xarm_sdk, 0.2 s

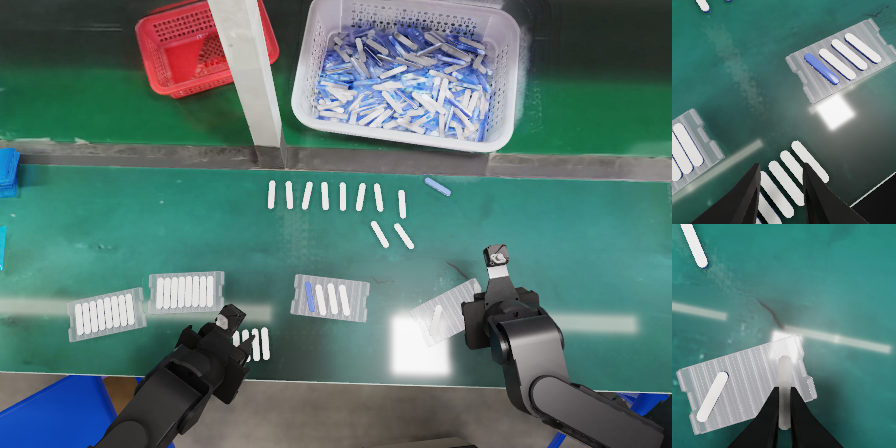R 451 -167 60, 42 2 -91, 6 -100 1, 7. L 439 192 66, 48 -41 -77, -65 -76 0, 28. Camera 354 59 896, 28 -3 -96, -10 -99 0
right.set_servo_cartesian([451.3, -167.4, 59.8, 179.6, -25.0, 3.5])
right.set_gripper_position(63)
left.set_servo_cartesian([438.6, 192.4, 66.3, 179.9, -39.3, -40.1])
left.set_gripper_position(235)

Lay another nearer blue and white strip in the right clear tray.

right.set_servo_cartesian([450.3, -162.9, 44.4, 180.3, -23.7, 3.1])
right.set_gripper_position(33)
left.set_servo_cartesian([438.5, 192.3, 66.2, 179.9, -39.3, -40.1])
left.set_gripper_position(241)
